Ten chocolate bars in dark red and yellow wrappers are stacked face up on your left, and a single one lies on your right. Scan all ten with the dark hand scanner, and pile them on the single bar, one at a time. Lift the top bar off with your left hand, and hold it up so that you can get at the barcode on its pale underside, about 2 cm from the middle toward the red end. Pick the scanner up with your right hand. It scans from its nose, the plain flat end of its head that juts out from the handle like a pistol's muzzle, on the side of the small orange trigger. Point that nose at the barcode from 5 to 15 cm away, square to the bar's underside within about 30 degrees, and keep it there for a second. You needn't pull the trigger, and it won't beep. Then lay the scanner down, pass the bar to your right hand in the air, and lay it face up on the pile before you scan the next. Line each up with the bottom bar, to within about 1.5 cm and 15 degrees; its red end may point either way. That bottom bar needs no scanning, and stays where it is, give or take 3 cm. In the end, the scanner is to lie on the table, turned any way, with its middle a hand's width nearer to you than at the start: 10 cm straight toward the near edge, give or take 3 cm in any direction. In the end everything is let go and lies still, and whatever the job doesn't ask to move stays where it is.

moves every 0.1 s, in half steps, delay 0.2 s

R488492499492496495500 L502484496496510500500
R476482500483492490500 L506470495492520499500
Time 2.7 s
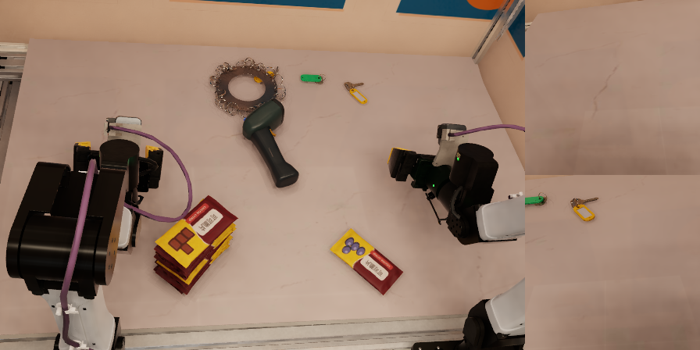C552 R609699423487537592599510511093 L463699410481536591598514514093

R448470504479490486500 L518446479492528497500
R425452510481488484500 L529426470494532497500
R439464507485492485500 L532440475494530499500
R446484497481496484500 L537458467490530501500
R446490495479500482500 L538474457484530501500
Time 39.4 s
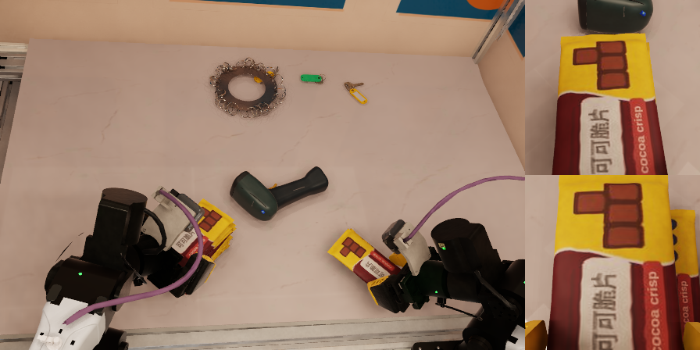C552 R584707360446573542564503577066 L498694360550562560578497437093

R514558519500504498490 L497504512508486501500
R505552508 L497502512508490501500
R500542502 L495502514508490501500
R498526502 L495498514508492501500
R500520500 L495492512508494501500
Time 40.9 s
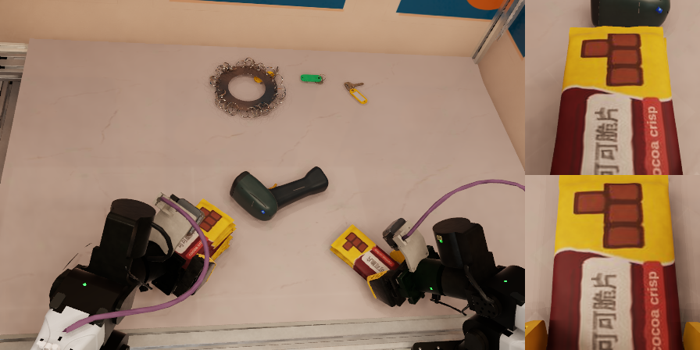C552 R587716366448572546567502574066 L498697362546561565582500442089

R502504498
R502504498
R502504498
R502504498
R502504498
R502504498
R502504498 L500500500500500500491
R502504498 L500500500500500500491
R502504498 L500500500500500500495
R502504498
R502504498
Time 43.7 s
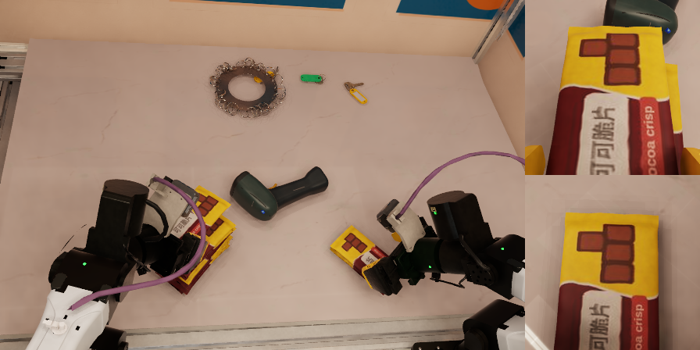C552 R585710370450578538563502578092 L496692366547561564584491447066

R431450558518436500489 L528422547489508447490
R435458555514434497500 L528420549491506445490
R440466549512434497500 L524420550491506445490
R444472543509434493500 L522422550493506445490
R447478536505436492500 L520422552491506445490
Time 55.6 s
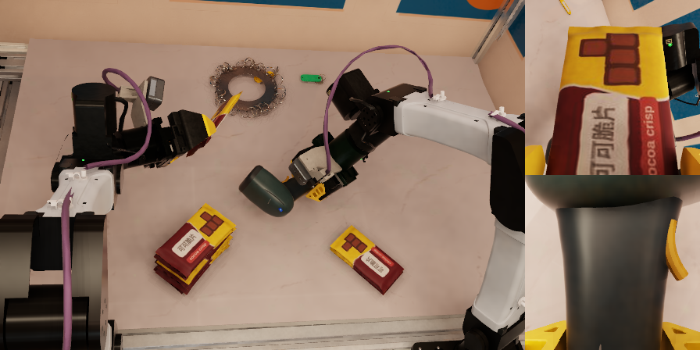C552 R549703398449584484438476575038 L503669396584520550539413470066

R499558540493518485490
R495544540497516488490
R497540536497516488490
R499534532495518486490
R497526530499514490490
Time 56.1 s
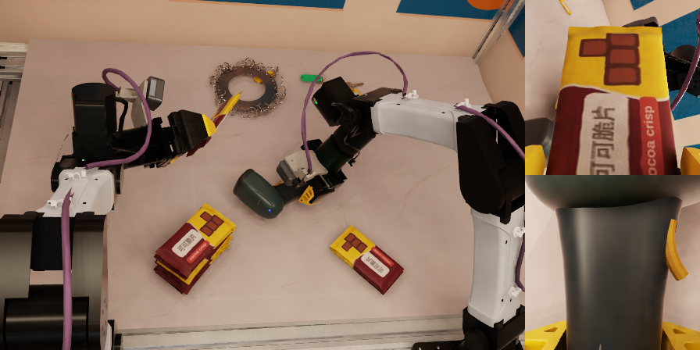C552 R549715402455587481443488581038 L503669396584520550539413470066

R500524522501512492490
R503514512501508494490 L508510499506506504490
R505512512503506494490 L514518497511510511490
R505512510503504494490 L520528498522518520490
R505512510503504494490 L529532494530526527490
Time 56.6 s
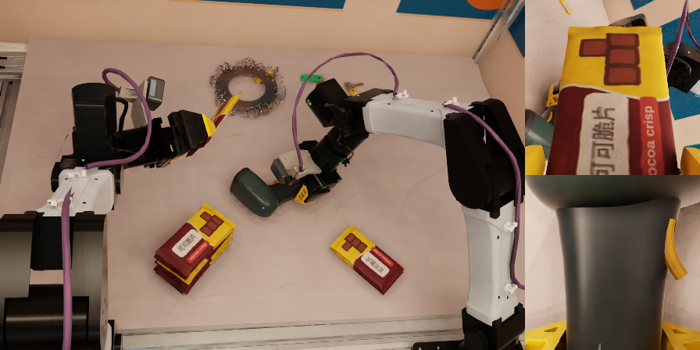C552 R548718405456588481447491584038 L503669396584521550539413469066

R505512510503504494534 L533532495535532531490
R505512510503504494534 L533528495539534533490
R507502511503504494528 L535526493539536533490
R509486511503502494500 L537528491539538533490
R517458510 L537530489537538533490
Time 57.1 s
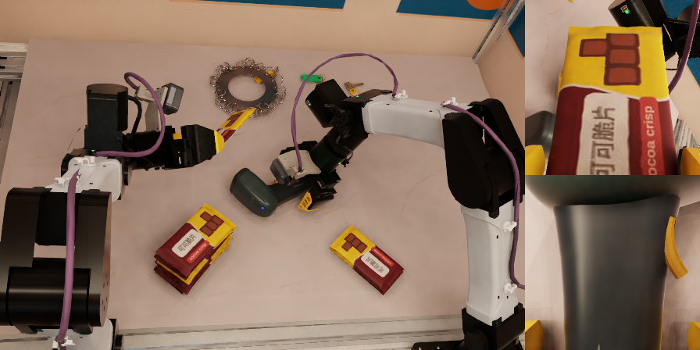C552 R548719405456588482448492585070 L507676397587527542547426451066

R526434504 L537530489537536533490
R537416493494506499500 L535530491533534531490
R541398485490508503500 L533526493532530529490
R538390481489510507500 L527524494526526526490
R528374478491512513523 L525520492524524526490
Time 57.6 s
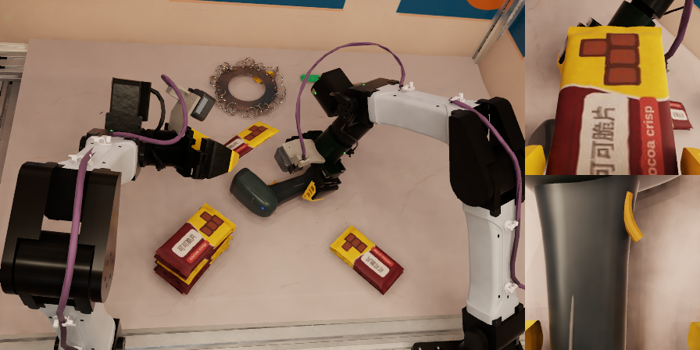C552 R550714409457588483451493587070 L514680397588536530546449427066

R523368470487512517523 L527520494524524526490
R519376466485512517512 L527518494522524524490
R517376461484514519500 L527518494522524524490
R516376455482514519500 L527518494522524524490
R512380453482514519500 L527516494520524522490
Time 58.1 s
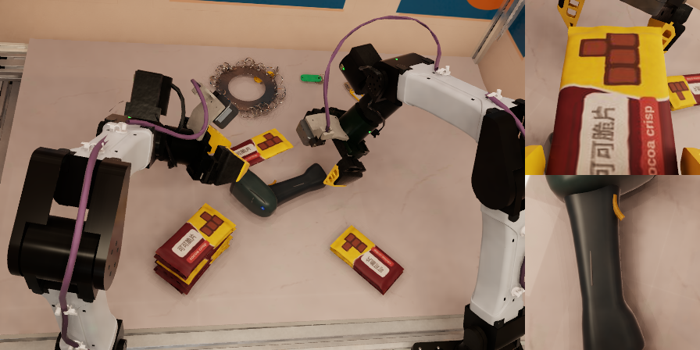C552 R556698410451586484460494591092 L519683398586544525541468415066

R486382449482516521500 L531516495522526524490
R465388439480518522500 L533516495524528526490
R463408441482514521500 L527512494518524524490
R448438445484514521500 L529512494516522521490
R442464451484514521500 L528512496514518519490
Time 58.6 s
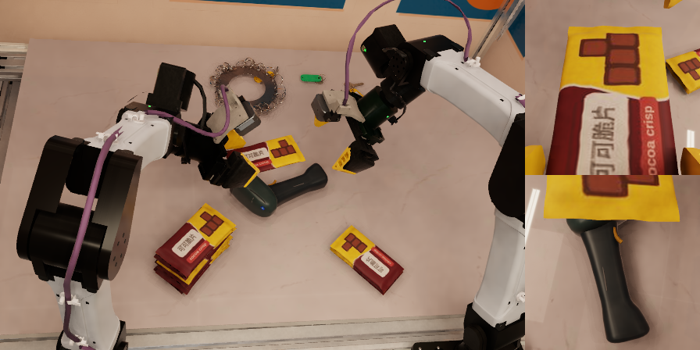C552 R556684407442580484472499596092 L524685399583552521532487406066

R451476460486510519500 L525512494509516515490
R456486470493506515500 L515510491505512510490
R462486481501502514500 L505508492501506506490
R469486481503500512500 L503506492500504504490
R470488477503498510500 L503504490498504504490
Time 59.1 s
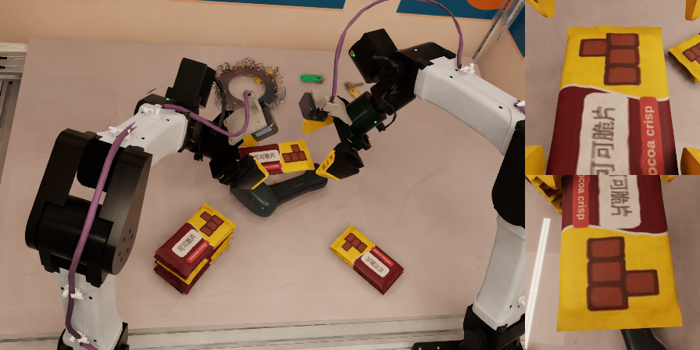C552 R549683402437576481480507598092 L528686399579558519525498403066

R472488479503498510500 L505504490498506502490
R472488479503496510500 L505502490498506502490
R476486480503496510500 L504500494
R477488482503496508500 L504500496
R480492480501496508500
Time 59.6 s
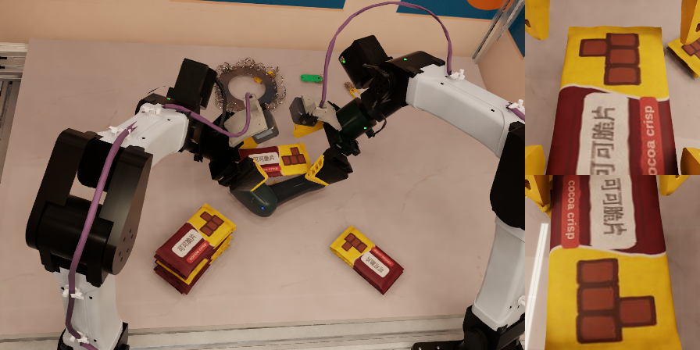C552 R545685401436575482481507598092 L528686399579559518523498403066

R478494480501496508500
R478498478501496506500
R482496480501496506500
R486492481501494506500
R489490483501496506500
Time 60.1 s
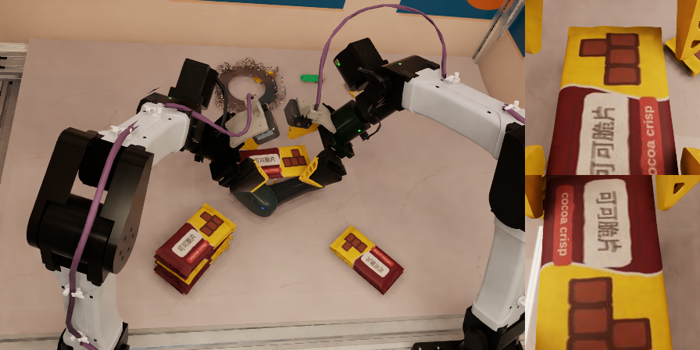C552 R543686401435574483481506598092 L528687398578560517523498403066

R491490483501496506500
R491490483501496506500
R491490483502494504500
R491486485501496506500
R493482487501496506500
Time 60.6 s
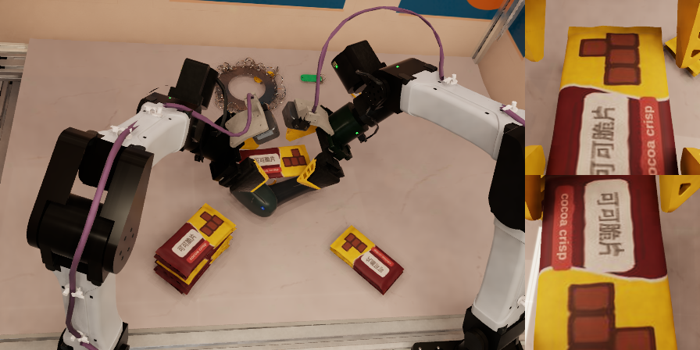C552 R543687400435574483481506598092 L529687398578560517523498403066

R497484492502498504500
R498482496
R498486498
R500492498
hold
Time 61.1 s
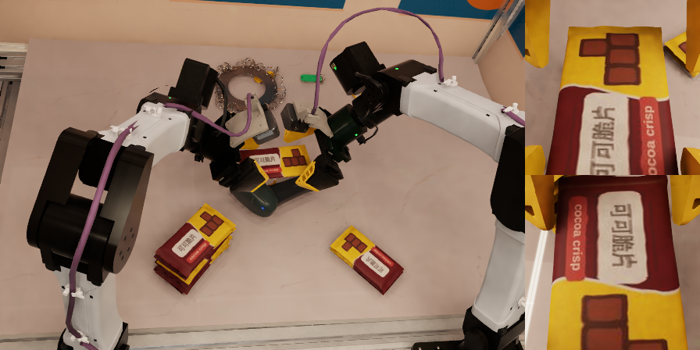C552 R542686399434573482479506598092 L529687398579560517523498403066

hold
hold
R500500500500500500460
R500500500500500500460
R500500500500500500460
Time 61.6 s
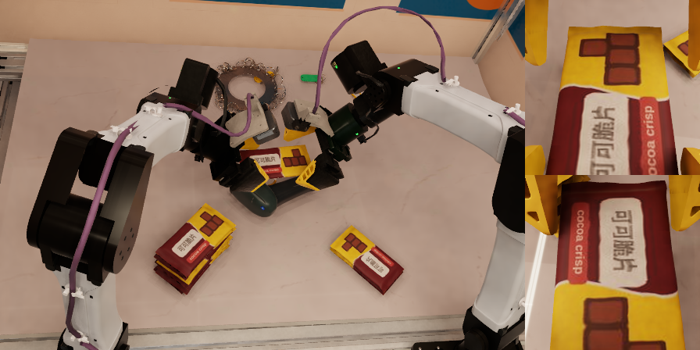C552 R541685398434573482479505598083 L529686398579559517522498403066

R500500500500500500460
R500500500500500500460
R500500500500500500460
L498498502500498500529
L496500502500498500529
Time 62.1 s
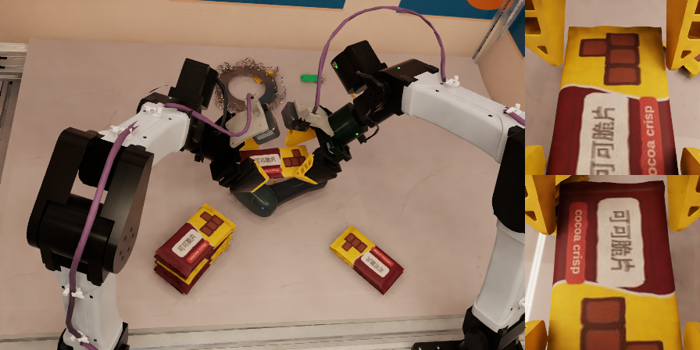C552 R541685399434573482479505598066 L529686398579559516522497403066

R506502499 L484492497500498500525
R512502499 L475486492
R529506486 L454480472500490500500
R546508476 L434474452500480502500
R540504477 L440478451500480502500
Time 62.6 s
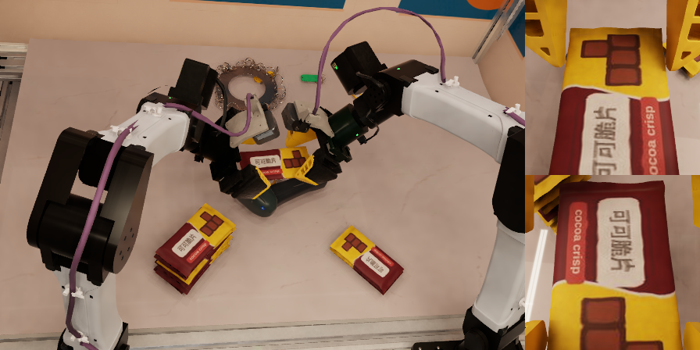C552 R542686398434573482479506598066 L528686398579559516522497403093

R542504476506508504490 L441488441498472502500
R545510468506516504490 L439506437494464503500
R545514466504518502490 L437520440489460507500
R541510471506526503490 L434512448495456508500
R540512475508534503490 L434512450497452506500
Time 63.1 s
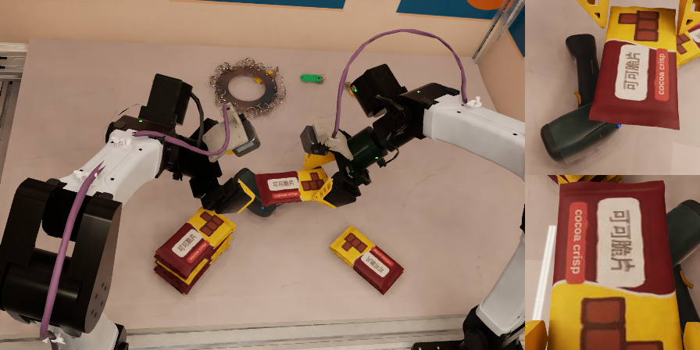C552 R551689387434573482482508598066 L519682387577558525533497406093

R540518479506536501490 L436522452495454508500
R540520479508538499490 L436526450495452508500
R536520481510542499490 L434530448495448508500
R536524483508540497490 L436538450493452507500
R534522479508540497490 L436544448493450507500
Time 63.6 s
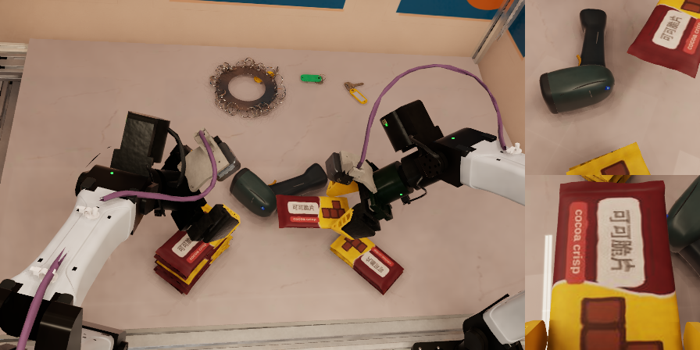C552 R560691376431572492498508600066 L511681375570558541552498415093

R534522481508542497490 L434556446489446507500
R534522483508540497490 L438562447487450507500
R536524479508544497490 L447562457487454507500
R538526479508548497490 L456562472487458507500
R535524485506544497490 L462566481485464509500
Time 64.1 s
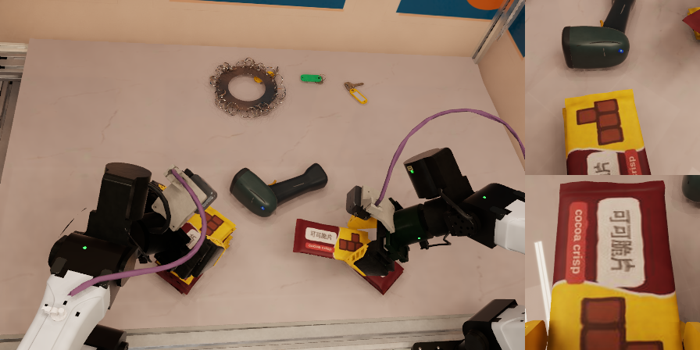C552 R567696364431572506516508598066 L502684364558557559571501429093

R533522491506544497490 L465552489487470507500
R532522499504542494490 L468534499493476507500
R533528493503540492490 L474528502496482506500
R534526499503538492490 L478526500496486506500
R532524505503536490490 L480526500497488506500
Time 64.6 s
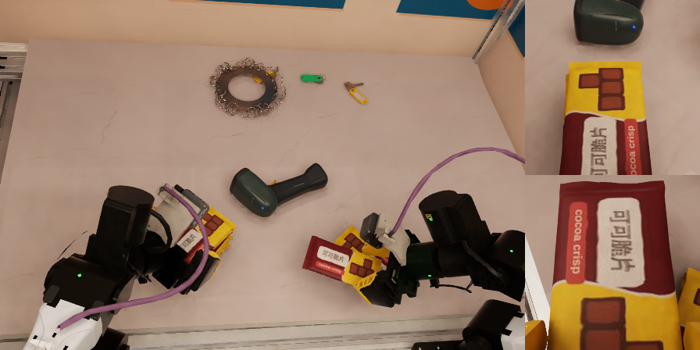C552 R572699354432571519532506595066 L500689360551560562578498438093

R529524511503534490490 L480526500497488506500
R527522514505532490490 L482520500497490506500
R525520516505530492490 L488510501500492504500
R523520518507530493490 L492502503
R521518518507528493490 L496502502
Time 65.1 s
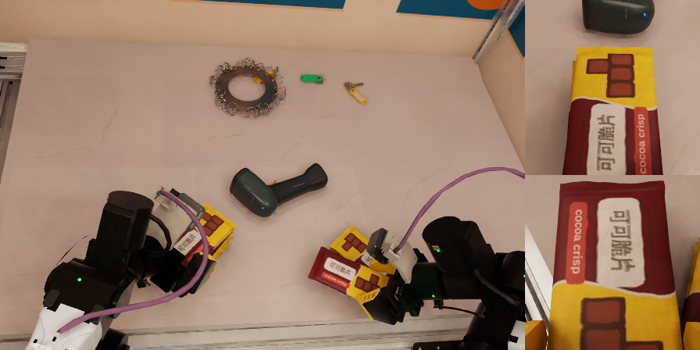C552 R574702350435572524542507591066 L498692360547562563581499441093

R521514518509526493490
R518508524508524495490
R516506527508522495490
R514504529508518495490
R512502527508516495490
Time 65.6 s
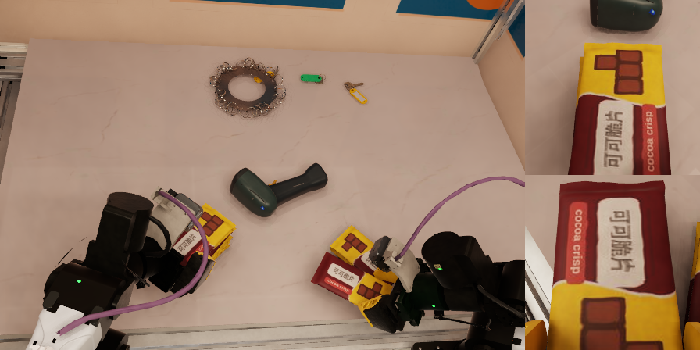C552 R576705348437572528547507588066 L497692360545562564582500443093

R510502525510514495490
R510502525510514495490
R508502523508512495490
R505502516506508497490
R501500512504504498490
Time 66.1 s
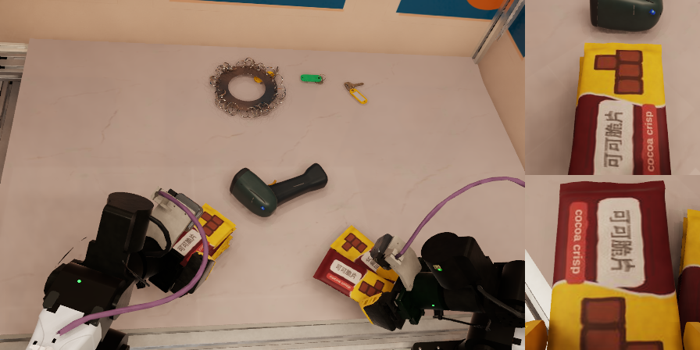C552 R577705350439573532552505586066 L497692360545562564582500443093

R499498508
R496496506
R496496504
R496496502
R496496502
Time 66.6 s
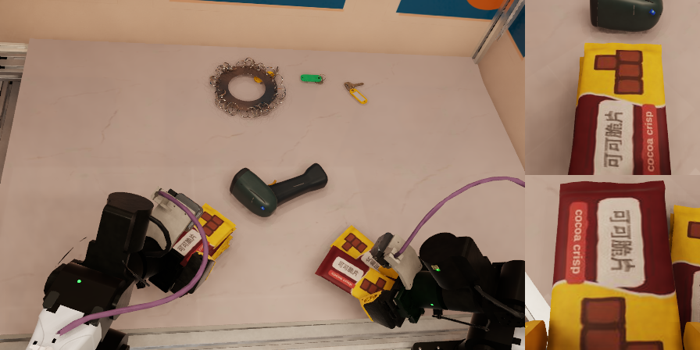C552 R578706351442573535554503584066 L497692360545562564582500443093

hold
hold
hold
hold
hold
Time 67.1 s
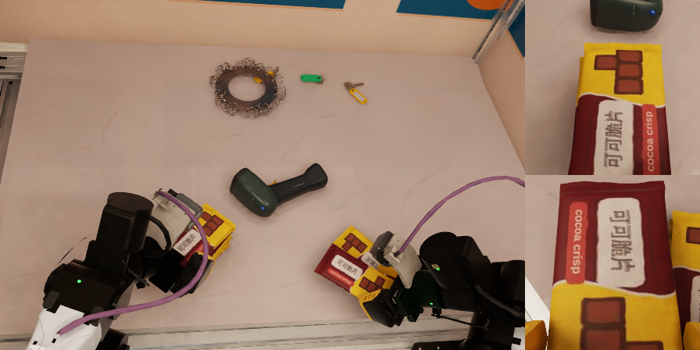C552 R577705351441573535554503584066 L497692360545562564582500443093

R513502515500504500490 L502504500
R524504530500510500490 L504510502500502500500
R531506541500514500490 L506514503
R527508534500508502490 L507514507502504498500
R522510530500504504490 L509512509
R520514530500502504490 L511510509502506498500
R510524521499500506490 L511510509502506498500
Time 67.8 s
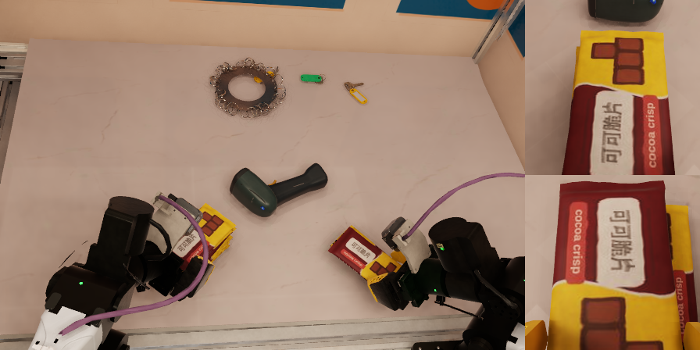C552 R585707361449573545566500575066 L497696360545563563582499443093

R505532516499500506490 L511510507502508498500
R494528503499496506490 L511512507504506498500
R488518501501494506490 L511512507504506498500
R486506499501492506490 L509506507504506500500
R488504495499492506490 L508500505504506500500
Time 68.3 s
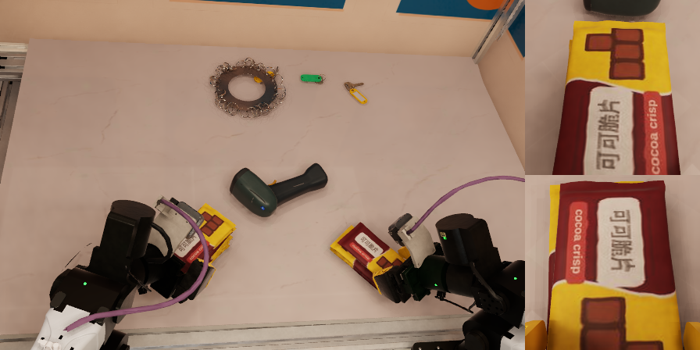C552 R589712366453573549571500570066 L497699360546563563581498442093

R491504491498492504490 L508494505504506500500
R491504491496494504490 L508496503504506500500
R491504489496494504490 L508496503504506500500
R491504489496494504490 L508496503504506500500
R493502489496494504490 L508498503
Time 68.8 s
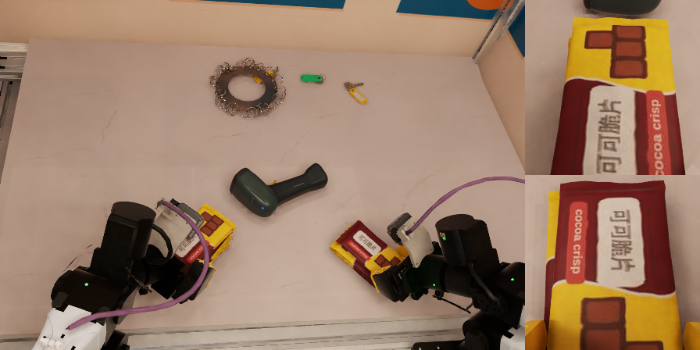C552 R589713367451572549571499571066 L498700361546563563581499442093

R495502492 L506500501502504500495
R497502494 L504500500500502500495
hold
hold
hold
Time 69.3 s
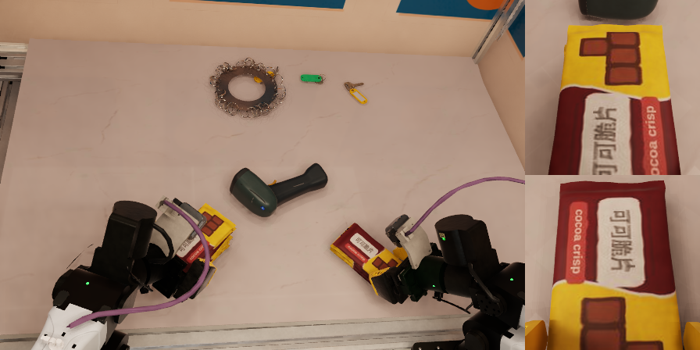C552 R587713366449572547569502573066 L499700361547562563580499440089

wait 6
L500498500500500500491
L500498500500500500491
L498498500500500500495
hold
hold
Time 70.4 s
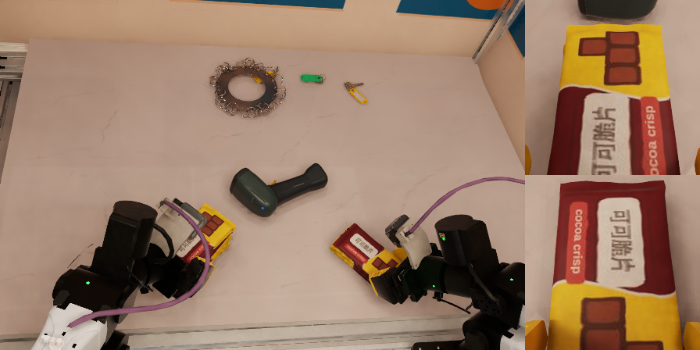C552 R587713365448572547569502573066 L499700361547562562580499440080

hold
R502500500500502500528 L498498500500500500460
R502500500500502498528 L500500500500500500460
R502502500500502498524 L500500500500500500460
L500500500500500500460
L498500500500498500460
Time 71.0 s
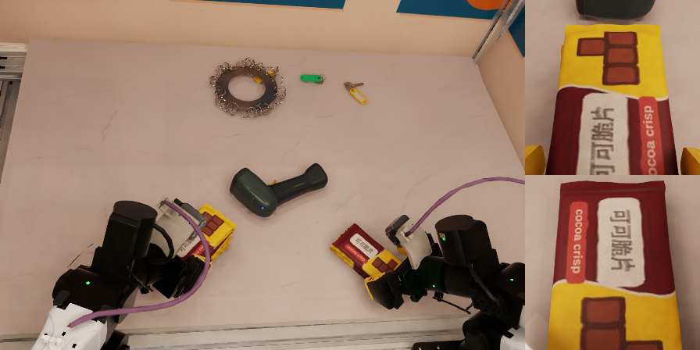C552 R587713365448572547569502573092 L499700361548562562580499440066

hold
R500490500
R500480500
R495460508 L500484504
R488436517 L499468508
R473430534506492503500 L500452518495498492490
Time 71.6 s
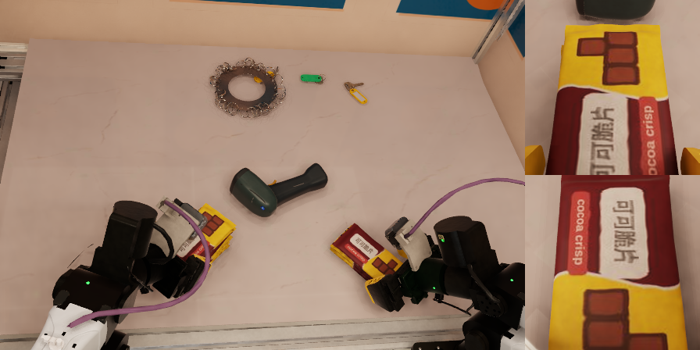C552 R588713364450574545569502573092 L499700361548562562580499440066

R464446543502480496500 L502440528492496481490
R458468547501466490500 L503444534484496471490
R445464554506452495500 L509446533481500460490
R433452560514442499478 L515446535480502454490
R428446564518438504478 L521442538482502450490
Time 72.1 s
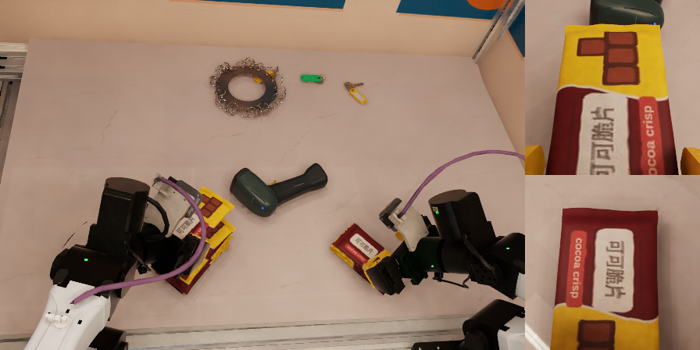C552 R585708369452579538564501577092 L498692366550562561582491443066

R426448564518434504489 L522436542484502448490
R428456562516434501500 L522432546487502447490
R431464556514434499500 L520430550489500447490
R435470551510434497500 L520430552489500447490
R442476543506436495500 L518434552487500447490
